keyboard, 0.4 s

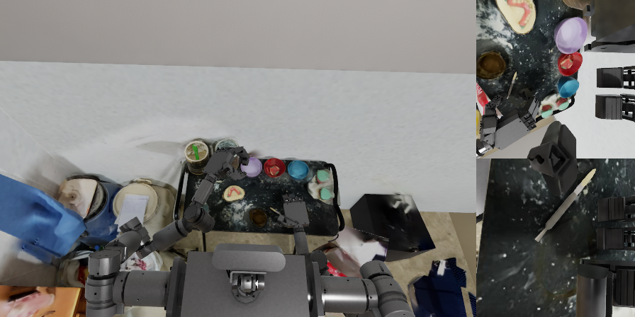R 237 1289 463, -15 98 15, -45 7 -89, 36, tips -59 -68 135, -67 -110 133, -43 -128 132, -6 -90 64. L 36 1031 560, 76 62 -19, 7 21 98, 36, tips -57 86 126, -61 126 120, -39 153 127, -11 105 32. Camera 1335, 1 86 51, 100 -1 0

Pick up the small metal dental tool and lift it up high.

R> d13 f4 s2 i5 e1 l1 z2
